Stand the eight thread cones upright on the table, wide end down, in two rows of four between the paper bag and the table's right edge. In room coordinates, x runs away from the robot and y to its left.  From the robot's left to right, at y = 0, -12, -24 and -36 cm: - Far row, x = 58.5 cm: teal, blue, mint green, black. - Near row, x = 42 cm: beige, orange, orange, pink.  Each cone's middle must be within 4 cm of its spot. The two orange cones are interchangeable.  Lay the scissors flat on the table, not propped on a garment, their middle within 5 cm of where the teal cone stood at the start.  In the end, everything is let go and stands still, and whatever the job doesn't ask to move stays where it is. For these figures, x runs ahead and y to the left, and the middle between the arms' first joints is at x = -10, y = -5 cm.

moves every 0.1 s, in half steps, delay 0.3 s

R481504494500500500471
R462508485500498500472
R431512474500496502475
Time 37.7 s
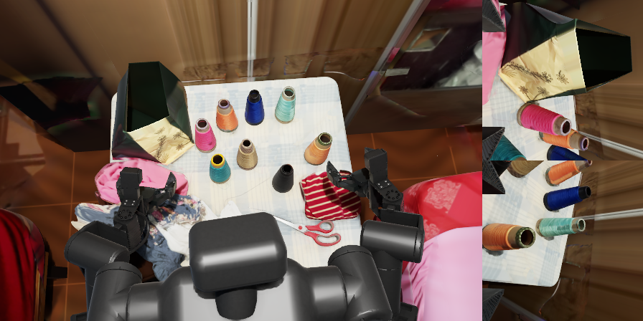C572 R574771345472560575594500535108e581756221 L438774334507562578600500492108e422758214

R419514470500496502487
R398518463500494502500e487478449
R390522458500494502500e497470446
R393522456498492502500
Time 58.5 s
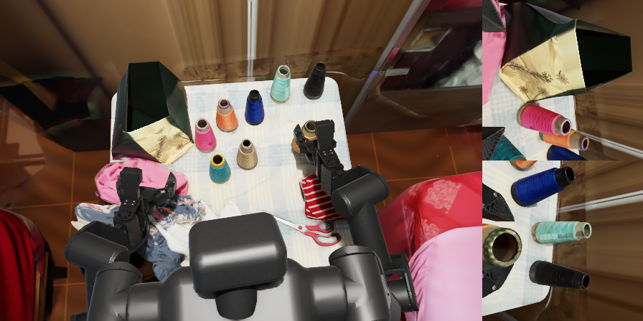C572 R550786373484559579598501520053e588758248 L438774334507562578600500492108e422758214

R468538521500492500490
R485536507
R494530503
R498516502
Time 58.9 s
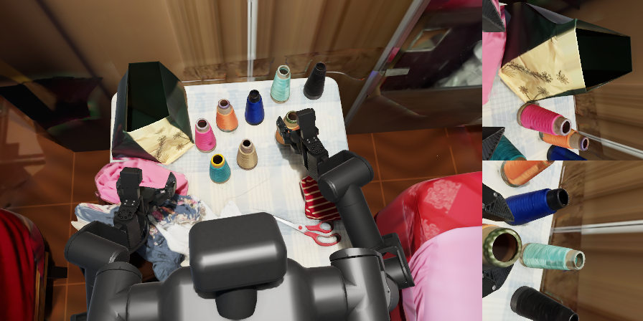C572 R538790382475558577595501530053e586758258 L438774334507562578600500492108e422758214

R500510500
hold
hold
hold
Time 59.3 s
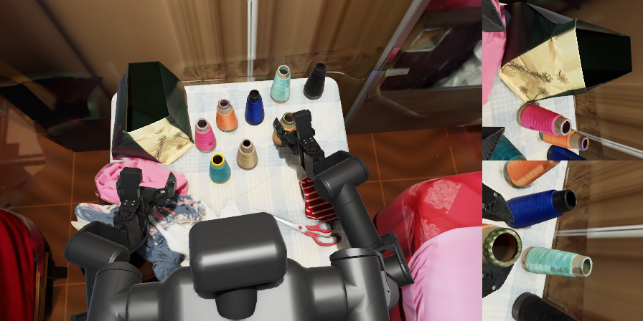C572 R536795382474559577595501531053e586758259 L438774334507562578600500492108e422758214

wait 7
R502502498500500500528
R502502498500500500528
R502502498500500500524
R500500500500500500511
R496480504
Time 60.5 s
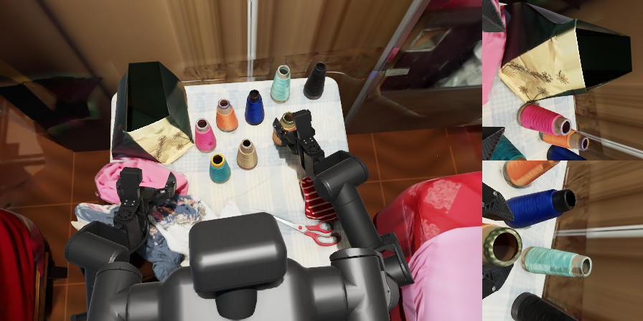C572 R536795382474559577595501531062e586758259 L438774334507562578600500492108e422758214

R495460511
R483430530500496500500
R478418542498494498500
R459420552498490498500
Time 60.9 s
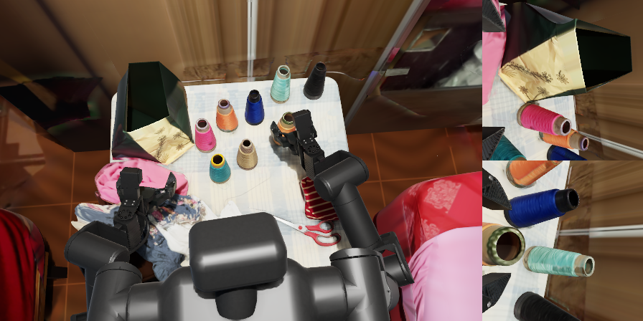C572 R537795382475560576595500531079e586758259 L438774334507562578600500492108e422758214

R445432553496488498500
R425460539494488499500
R416474530494488499500
R421492512492488497500
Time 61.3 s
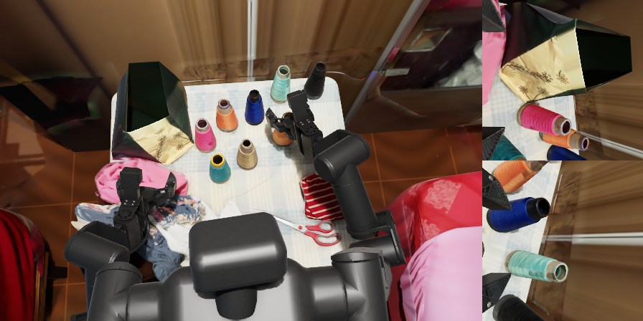C572 R532783388473562573594500535079e582757272 L438774334507562578600500492108e422758214

R434496506494490499500e484478544
R460498502498494500500e500484524
R492500503
hold
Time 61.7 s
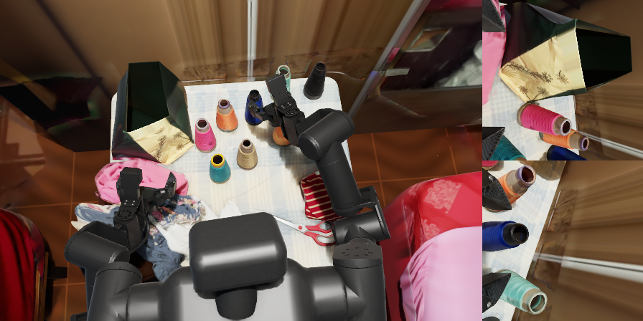C572 R518779393469567567591500542079e573753286 L438774334507562578600500492108e422758214

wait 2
R493522513
R488546523
R484570526
R481574530
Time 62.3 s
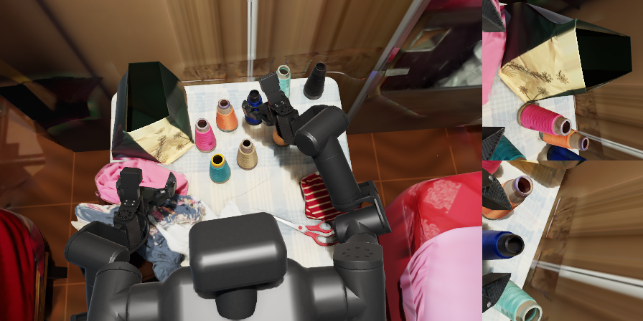C572 R513779394467568566589500545079e573751289 L438774334507562578600500492108e422758214

R484562524e497492514
R486548517e497492514
R495524511
R498508502
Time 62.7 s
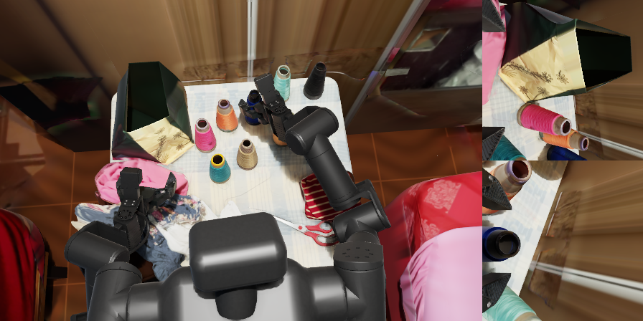C572 R510791400467568566590500545079e573751290 L438774334507562578600500492108e422758214

hold
hold
hold
hold
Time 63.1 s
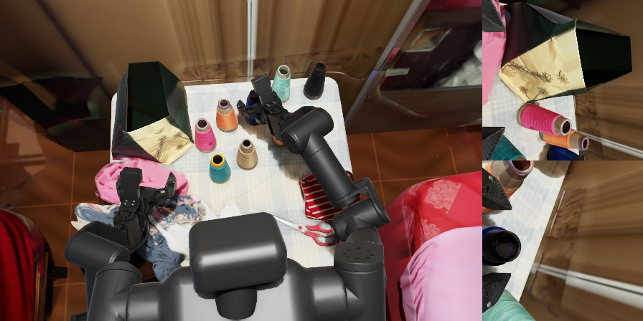C572 R509796402467568566589500545079e573750292 L438774334507562578600500492108e422758214

R498500498500498500460
R498500498500498500460
R500500500500500500460
R500500500500500500473
R498488504500500500478
R499476506500500500478
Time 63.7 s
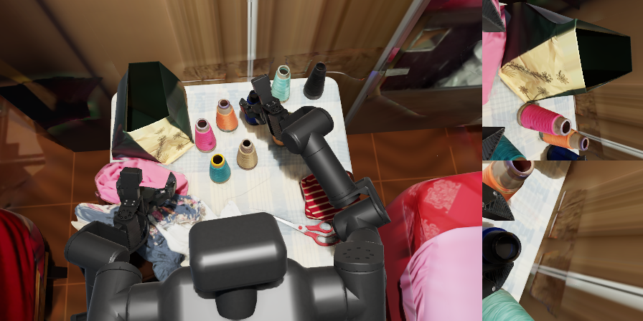C572 R509796402467568565589500545054e573750292 L438774334507562578600500492108e422758214

R498462520500500502478
R495456531e499476532
R496472524
R501490510
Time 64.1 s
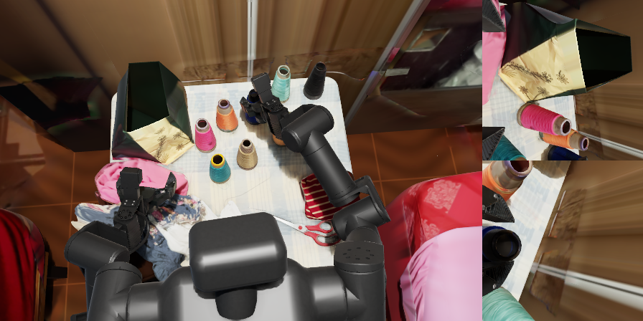C572 R509795402467569565589500545050e573749293 L438774334507562578600500492108e422758214

hold
hold
hold
hold
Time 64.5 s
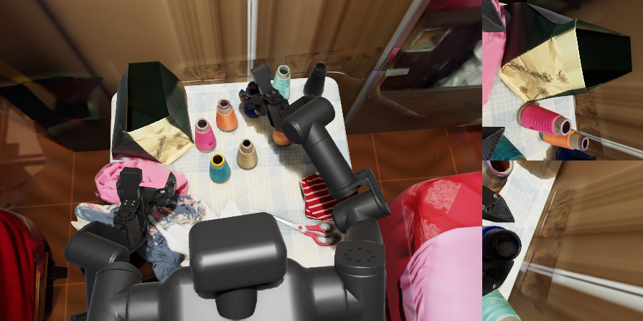C572 R508789406467568565589501545050e572746297 L438774334507562578600500492108e422758214

R494492523
R486484547
R476488567
R472502569
R478524548
R485532532
R491532515
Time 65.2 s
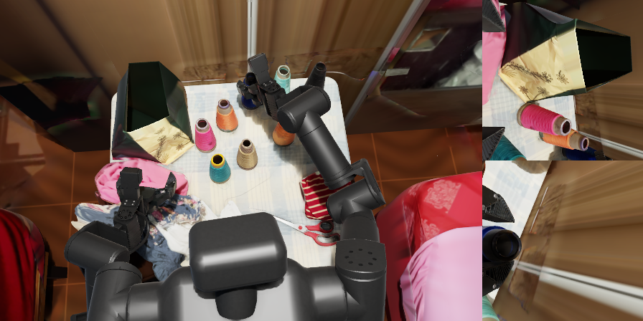C572 R506789415466568565589501545050e568742303 L438774334507562578600500492108e422758214

R495526507
R496510504e503492506
Re507492505
R502498502
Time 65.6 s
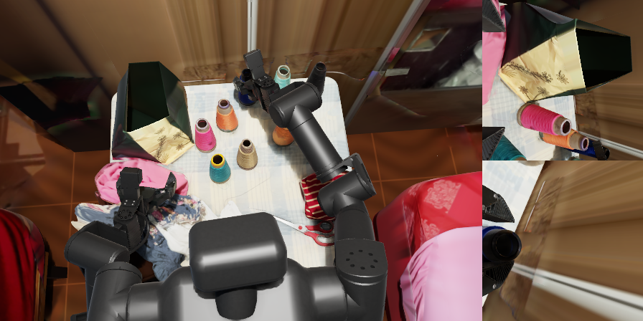C572 R503795420467568565589501545050e563739306 L438774334507562578600500492108e422758214

R502498502
hold
hold
hold
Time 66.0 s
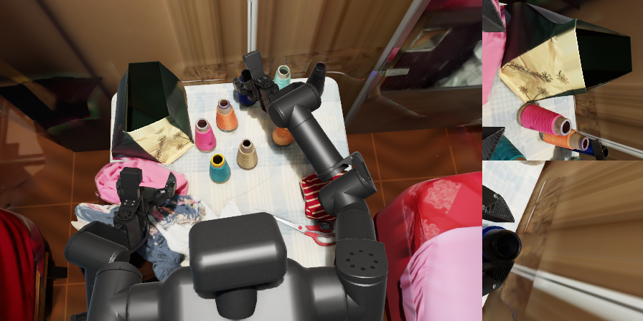C572 R503796420467568565589501545050e563738307 L438774334507562578600500492108e422758214

hold
R500498502500500500530
R500498502500500500530
R500500500500500500526
R500504498500500500512
R502484496
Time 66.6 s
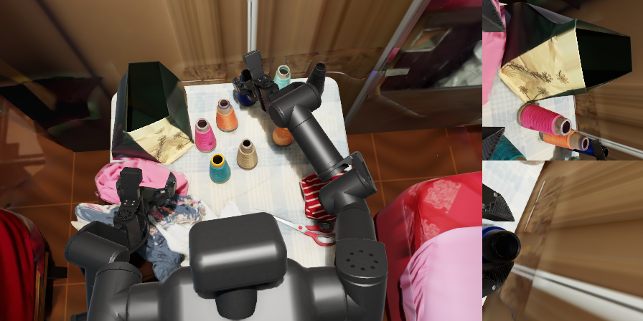C572 R503795421467568565589501545060e563738307 L438774334507562578600500492108e422758214

R503462494e521488508
R508436483500498498500e535486507
R515424472500494496500
R504432453498492498500
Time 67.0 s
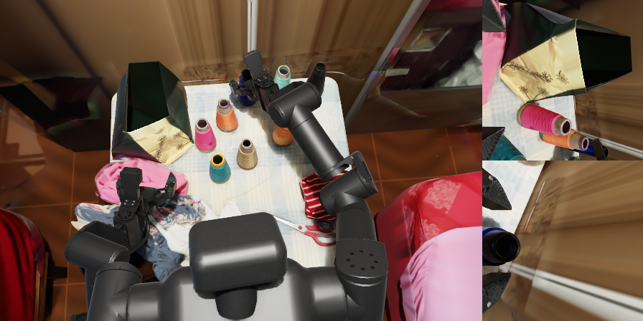C572 R503794420466568565589501545079e564738307 L438774334507562578600500492108e422758214

R497446442496492496500
R470474420494488497500
R451484412494488497500
R444500413492488497500
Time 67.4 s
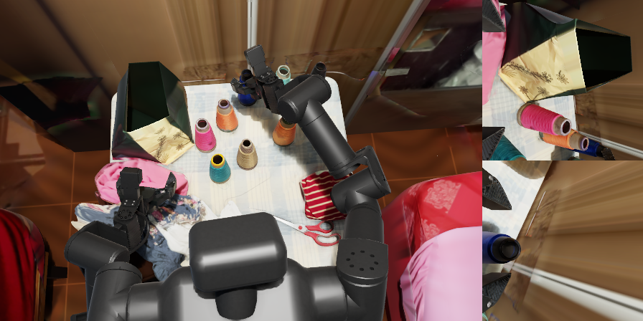C572 R504781412466571562587500548079e570736307 L438774334507562578600500492108e422758214

R438502421494488499500
R456504436494490499500
R464504443494492499500e502502498
R485500471e510494503
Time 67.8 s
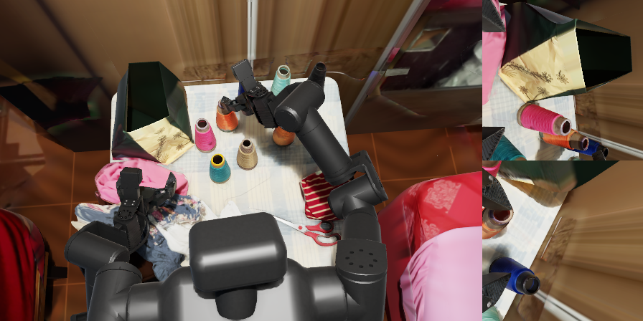C572 R496779396463575556583500555079e569740304 L438774334507562578600500492108e422758214

R499500494
hold
hold
hold
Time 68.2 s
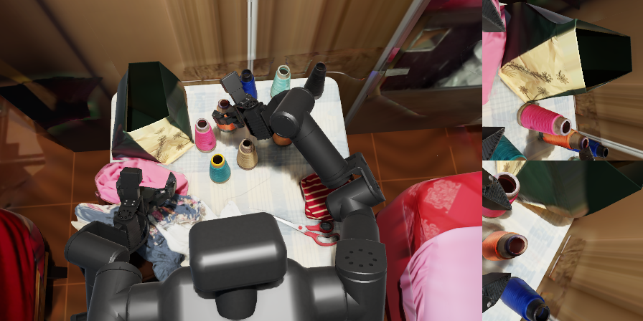C572 R490780387462577551581501559079e568741303 L438774334507562578600500492108e422758214

hold
R493522509
R486546517
R482570520
R480576524
R484564518e491492509
R487548511e493492509
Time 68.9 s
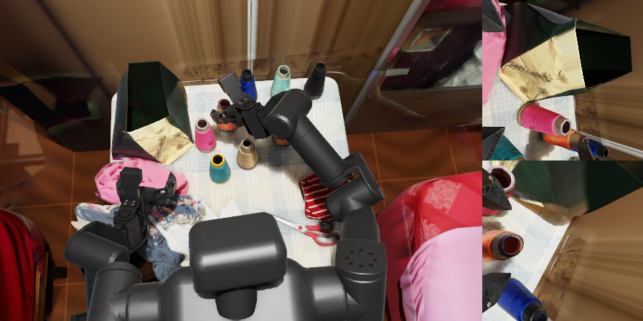C572 R488783389461576552581501559079e568741304 L438774334507562578600500492108e422758214

R495524509
R500510504
hold
hold
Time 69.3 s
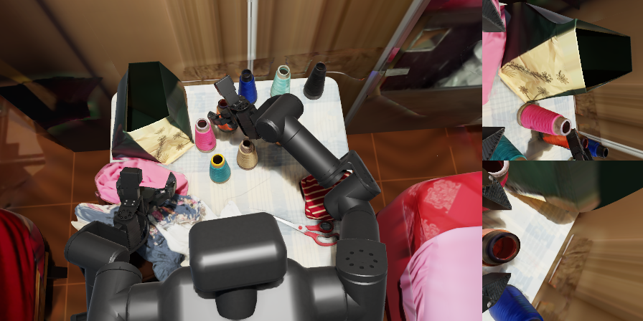C572 R485796393462576552581501559079e566740305 L438774334507562578600500492108e422758214

hold
R500502500500500500460
R500500500500500500460
R500502500500500500460
R500502500500500500473
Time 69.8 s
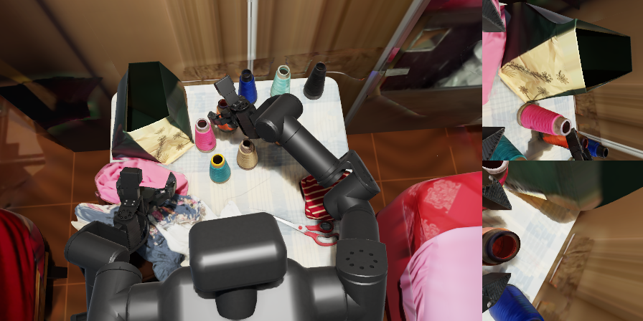C572 R485796393462577552581500559076e566740305 L438774334507562578600500492108e422758214

R504488498500500500480
R508476495500500500480
R520462494500502500480e522492502
R529458491502506500490e528496497
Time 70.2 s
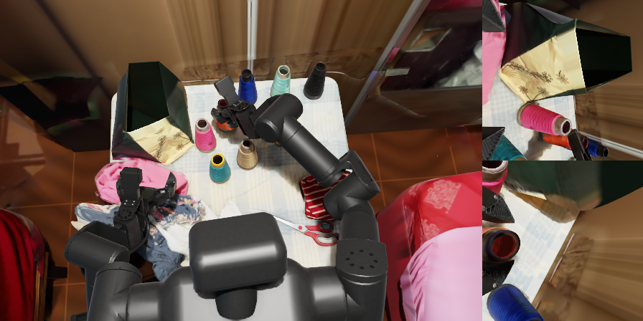C572 R485796393462577552581500559048e566740305 L438774334507562578600500492108e422758214

R522470498
R506488499
hold
hold
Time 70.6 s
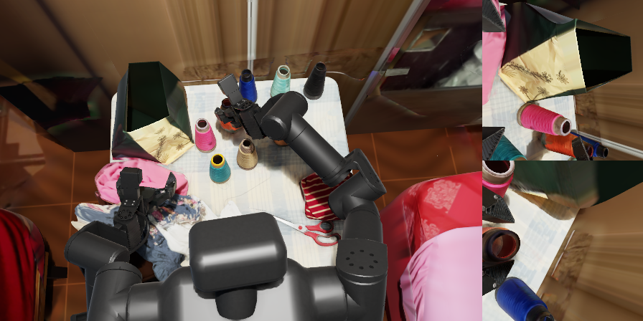C572 R489790392464577553582500557048e569739305 L438774334507562578600500492108e422758214

hold
hold
hold
hold
